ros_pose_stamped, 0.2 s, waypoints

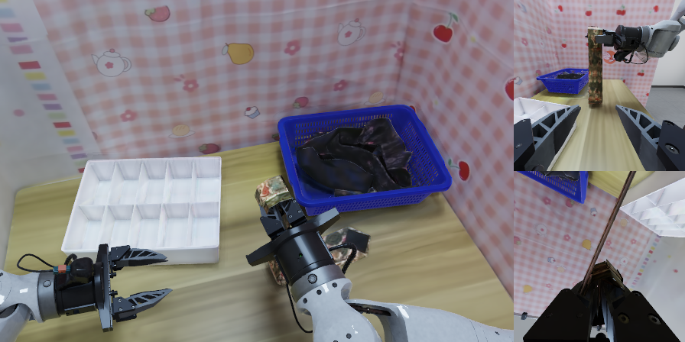R 454 -75 289, 99 11 2, -10 94 -34, 4. L 426 124 150, -1 -99 -17, -100 1 0, 55. Camera 96 47 800, 61 -17 -78, -27 -96 0
right_pose: {position: {x: 0.4541, y: -0.0746, z: 0.2889}, orientation: {x: -0.159, y: 0.682, z: -0.085, w: 0.708}}
right_gripper: {position: 0.0038}
left_pose: {position: {x: 0.4259, y: 0.1241, z: 0.1504}, orientation: {x: 0.539, y: -0.543, z: 0.454, w: 0.457}}
left_gripper: {position: 0.0555}

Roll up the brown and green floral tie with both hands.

right_pose: {position: {x: 0.4552, y: -0.0720, z: 0.3391}, orientation: {x: -0.185, y: 0.665, z: -0.054, w: 0.721}}
right_gripper: {position: 0.0000}
left_pose: {position: {x: 0.4258, y: 0.1241, z: 0.1503}, orientation: {x: 0.540, y: -0.542, z: 0.454, w: 0.457}}
left_gripper: {position: 0.0565}
